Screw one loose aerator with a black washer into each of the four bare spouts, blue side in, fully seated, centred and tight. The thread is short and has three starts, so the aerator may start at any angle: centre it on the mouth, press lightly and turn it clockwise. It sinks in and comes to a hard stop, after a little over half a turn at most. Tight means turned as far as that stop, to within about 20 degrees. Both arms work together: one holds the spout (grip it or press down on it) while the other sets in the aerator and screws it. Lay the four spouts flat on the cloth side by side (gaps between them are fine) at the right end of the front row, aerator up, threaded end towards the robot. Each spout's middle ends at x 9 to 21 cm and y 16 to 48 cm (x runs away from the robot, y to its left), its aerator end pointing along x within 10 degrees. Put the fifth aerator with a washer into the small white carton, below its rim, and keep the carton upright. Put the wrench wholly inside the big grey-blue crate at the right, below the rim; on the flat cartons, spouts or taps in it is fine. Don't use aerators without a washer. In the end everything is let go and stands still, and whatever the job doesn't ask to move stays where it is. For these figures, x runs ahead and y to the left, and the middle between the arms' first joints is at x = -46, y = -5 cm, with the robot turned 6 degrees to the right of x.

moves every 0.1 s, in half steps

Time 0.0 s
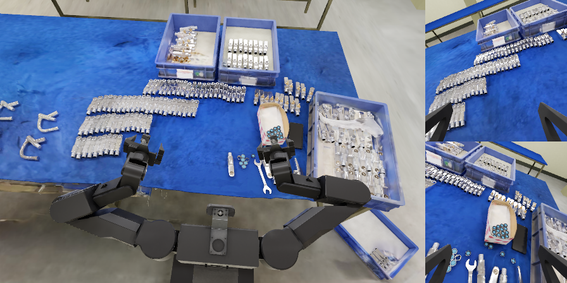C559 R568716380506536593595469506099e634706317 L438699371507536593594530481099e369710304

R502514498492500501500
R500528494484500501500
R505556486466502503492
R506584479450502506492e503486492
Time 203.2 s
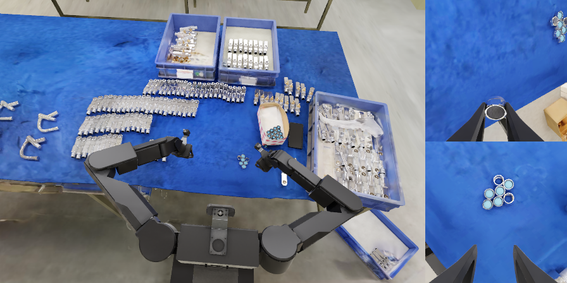C559 R565777382469590530574503568041e636726314 L474773391539592507588465467023e398697347

R594524502471556488500 L462510523488488555500e553488540
R591524503473556488505 L460518523488486551500e547508538
R595522504473556488505 L475520516487484537500
R593524503473556488500e500476502 L479520510490492529500
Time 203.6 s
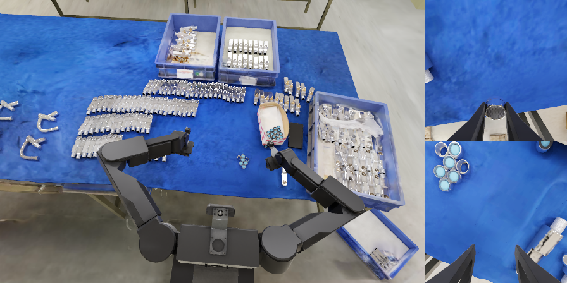C559 R581782381486597518594507533045e637725313 L467776393506600500597494476023e408695353

R597526506475558488500e498474506 L483512511495494518500e521508516
R599526504473558486500 L485500513501494510500e500516504
R594530502471560488500 L496500506
R567534505481540491500 L494510500
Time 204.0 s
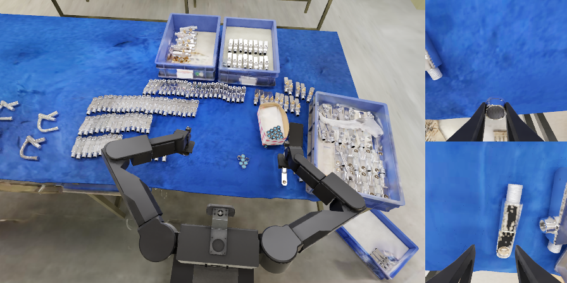C559 R599788381499600502600501494045e636722315 L466776395499600500597501477023e410696355

R535536509492520495500e489490519 L494506502
R514532503496508498500e493486515 L492504503
R512520503 L492504503
R506504506 L492504503e490514499
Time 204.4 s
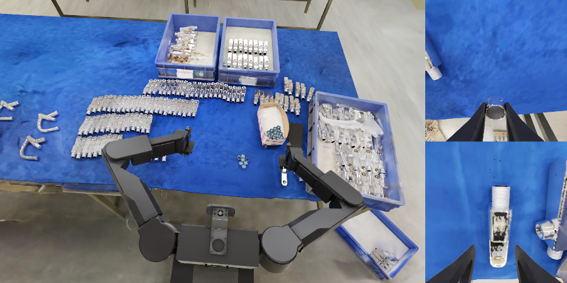C559 R602793380500600499599499489045e635721317 L466775395499600500597501477023e410696355

R504500506 L494504502e490514499
R502498504 L496508500
R504498504 L492506501
R502498504 L492504501
R502498504 L492504501
R502498504 L494504500
R502500504 L492504501
R502498504 L492504501
R504500504 L492504501
R504500504 L492504501
R502500504 L492504501
L494504500
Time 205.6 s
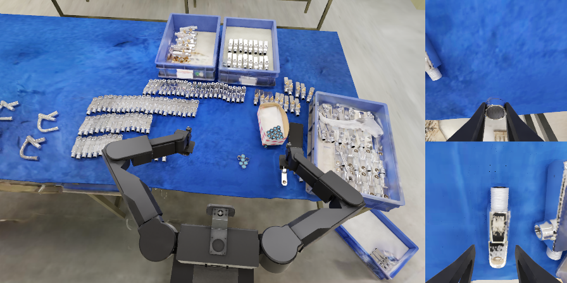C559 R602793381501600499599499488045e635721317 L466776395499600500597501477023e410697356

L494502500
L496500502
L496500502
L496500502
hold
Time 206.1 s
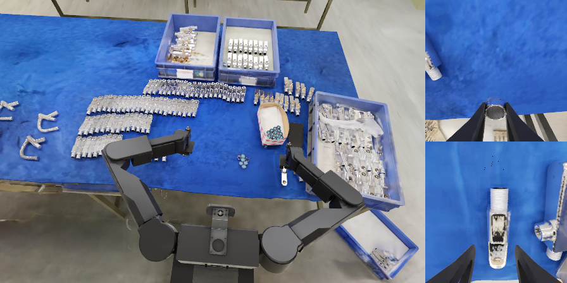C559 R602793381500600499599499488045e635721317 L466776395499600500597501477023e410698356

hold
hold
hold
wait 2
R502516502500500500495
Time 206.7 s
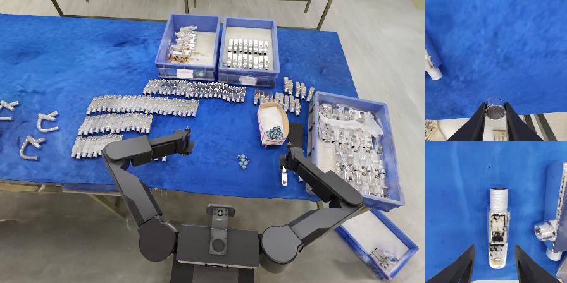C559 R602793381500600499599499488045e635721317 L466776395499600500598501478023e410698355

R504534504500500500495
R504542502
R504548496
R504538496
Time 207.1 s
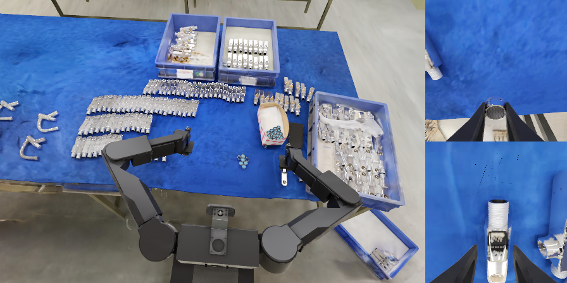C559 R603799383500600501599500488041e634723319 L466776395499600500598501478023e410698355

R504528498
R504520496e496496506
R502518496e496494506
R506512496
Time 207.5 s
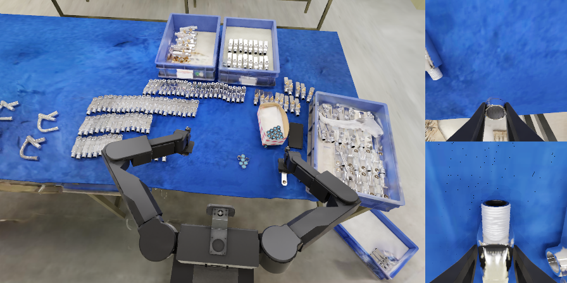C559 R603805381500600498599500488041e633724320 L466776395499600500598501478023e410698355

R502500506
R502500504502500500493
R500500502502500500493
R500500500500500500486
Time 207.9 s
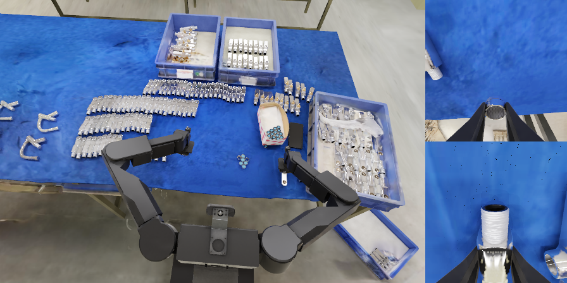C559 R603805382500600499599499488031e633724320 L466776395499600500598501478023e410698355

R500500498500500500486
R500500500500500500486
R500500498500500500486
R500500498500500500493
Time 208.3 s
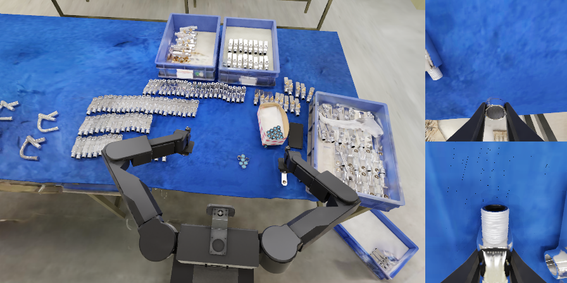C559 R603805382500600499599499488028e633724320 L466776395499600500598501478023e410698355

R500500498500500500493
R500500498500500500493
hold
R500486498
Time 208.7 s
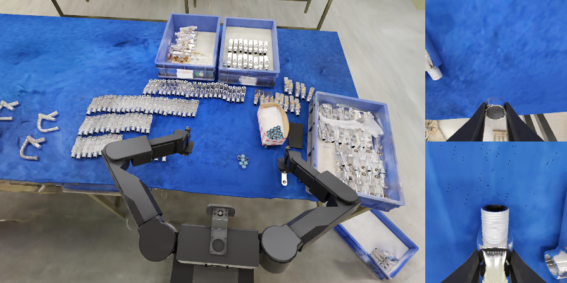C559 R603805382500600499599499487028e633724320 L466776395499600500598501478023e410698355

R500474498
R486448501502488500490
R470426504502476500490
R454440504504452500490
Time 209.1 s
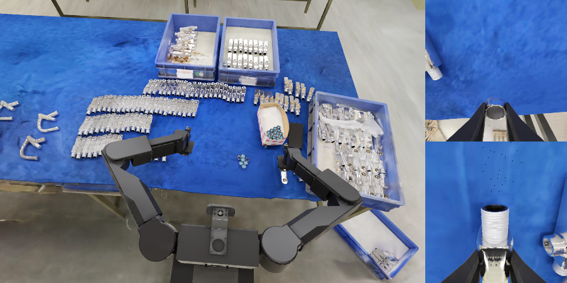C559 R599796383500600498600500499028e633720320 L466776395499600500598501478023e410698355

R446466500506434500490
R439488491500430498490e485470519
R433492491500430498490e480468530
R426484502504428498490
